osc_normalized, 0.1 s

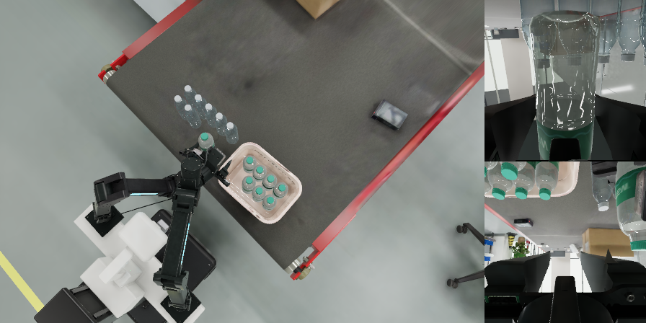R 494 2 362, 86 3 -52, -3 100 0, 44. L 502 119 224, 95 32 -6, -32 95 2, 57. Camera 345 -237 1488, 16 16 -97, 71 -71 0

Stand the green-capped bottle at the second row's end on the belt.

[0.028, -0.018, -0.056, -0.004, 0.002, -0.022, -0.05, 0.029, 0.061, -0.046, -0.001, 0.004, 0.060, 0.60]
